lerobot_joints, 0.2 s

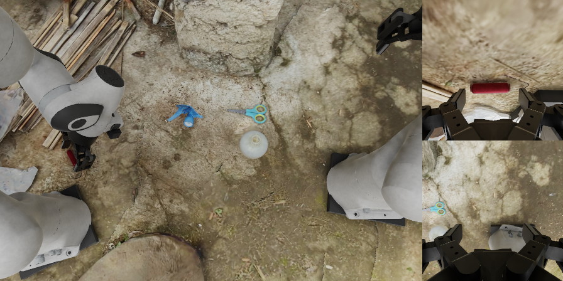R joints -27 -81 -31 -161 -31 82 9, 215 -418 335, 0 0 -100, -33 -94 0, 85. L joints 30 10 12 -166 30 136 -37, 182 382 23, -30 59 -75, -90 -44 2, 74. Camera -81 11 853, 30 -4 -95, -13 -99 0
{"right_j1.pos": -27.1, "right_j2.pos": -81.4, "right_j3.pos": -31.2, "right_j4.pos": -160.8, "right_j5.pos": -31.1, "right_j6.pos": 81.9, "right_j7.pos": 9.0, "right_grip.pos": 100, "left_j1.pos": 30.4, "left_j2.pos": 10.4, "left_j3.pos": 12.0, "left_j4.pos": -165.6, "left_j5.pos": 30.2, "left_j6.pos": 135.9, "left_j7.pos": -37.4, "left_grip.pos": 87}

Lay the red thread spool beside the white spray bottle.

{"right_j1.pos": -27.1, "right_j2.pos": -81.4, "right_j3.pos": -31.2, "right_j4.pos": -160.8, "right_j5.pos": -31.1, "right_j6.pos": 81.9, "right_j7.pos": 9.0, "right_grip.pos": 100, "left_j1.pos": 30.1, "left_j2.pos": 10.8, "left_j3.pos": 12.3, "left_j4.pos": -165.3, "left_j5.pos": 30.8, "left_j6.pos": 135.9, "left_j7.pos": -38.8, "left_grip.pos": 40}
